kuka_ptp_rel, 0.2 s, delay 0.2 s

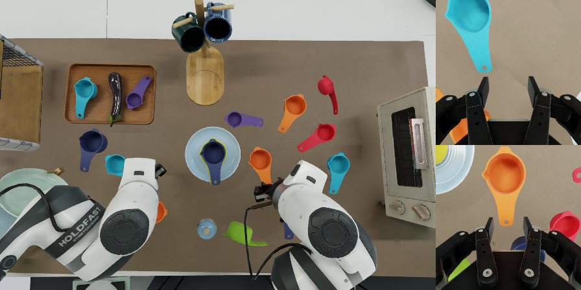R joints 17 -9 13 -144 -5 144 21, 421 -168 85, 15 2 -99, 24 -97 2, 50. L joints -23 -7 -12 -141 24 138 -91, 440 209 75, 21 21 -95, 66 -75 -2, 55. Camera 461 -5 753, 11 0 -99, 0 -100 0

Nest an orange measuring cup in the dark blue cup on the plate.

R: PTP_REL {A1 -0.06, A2 -0.02, A3 0.01, A4 -0.06, A5 0.02, A6 0.03, A7 -0.06}
L: PTP_REL {A1 0.55, A2 0.06, A3 -0.06, A4 -0.36, A5 0.77, A6 -0.06, A7 -1.32}
L: GRIP(54.0)
